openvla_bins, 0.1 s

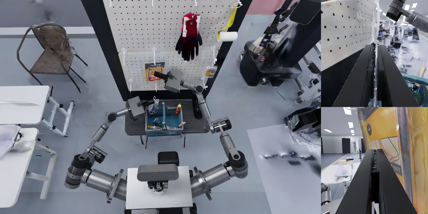R -27 -211 1098, -95 -32 -6, 26 -85 45, 0. L -59 -39 1242, 93 -34 14, 37 82 -43, 3. Camera 1399, 0 -48 -88

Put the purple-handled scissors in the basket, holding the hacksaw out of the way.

128 128 128 128 128 128 0 127 130 133 127 129 131 0
